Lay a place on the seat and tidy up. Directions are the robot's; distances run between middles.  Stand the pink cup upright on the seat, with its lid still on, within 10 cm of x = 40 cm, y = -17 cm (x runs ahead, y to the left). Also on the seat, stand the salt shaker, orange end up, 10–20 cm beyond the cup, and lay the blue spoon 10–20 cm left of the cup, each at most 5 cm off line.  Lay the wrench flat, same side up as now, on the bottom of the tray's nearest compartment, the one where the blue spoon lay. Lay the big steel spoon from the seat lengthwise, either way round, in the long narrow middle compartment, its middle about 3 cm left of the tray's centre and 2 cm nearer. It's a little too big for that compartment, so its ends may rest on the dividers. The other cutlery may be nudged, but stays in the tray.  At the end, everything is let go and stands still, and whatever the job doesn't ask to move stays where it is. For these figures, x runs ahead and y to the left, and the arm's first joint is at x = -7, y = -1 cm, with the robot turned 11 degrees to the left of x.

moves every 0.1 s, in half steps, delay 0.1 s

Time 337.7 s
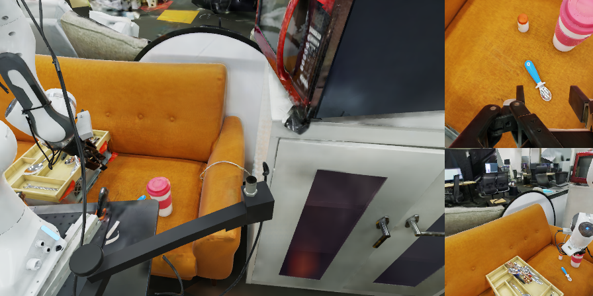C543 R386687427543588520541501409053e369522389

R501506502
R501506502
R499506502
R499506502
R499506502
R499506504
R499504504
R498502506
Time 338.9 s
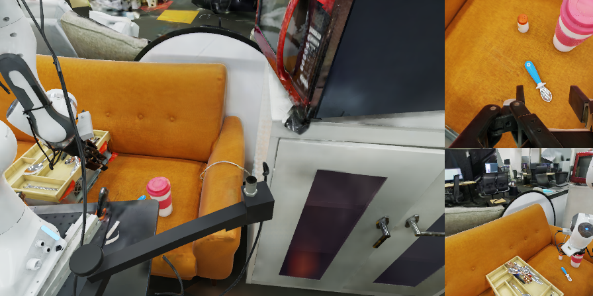C543 R386687427543588520540501409053e369522389

hold
hold
hold
hold
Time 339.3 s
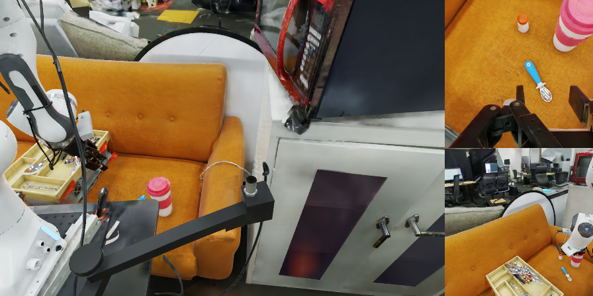C543 R386688427543588520540501409053e369522389

hold
hold
hold
hold
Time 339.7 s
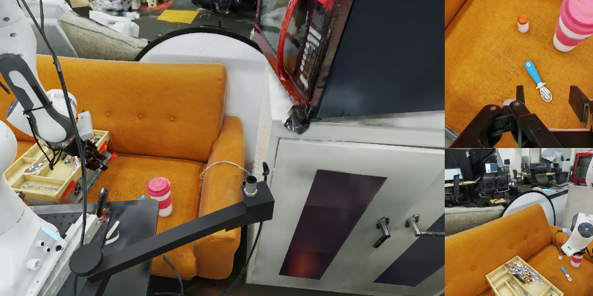C543 R386688427543588520540501409053e369522389

hold
hold
hold
hold
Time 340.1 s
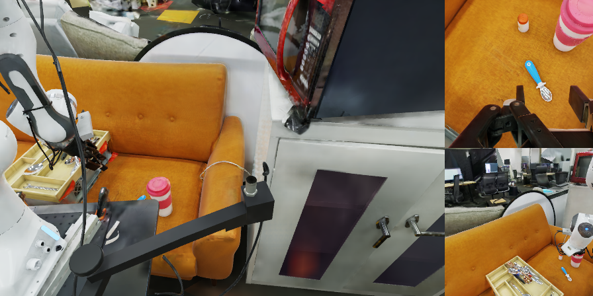C543 R386688427543588520540501409053e369522389

done
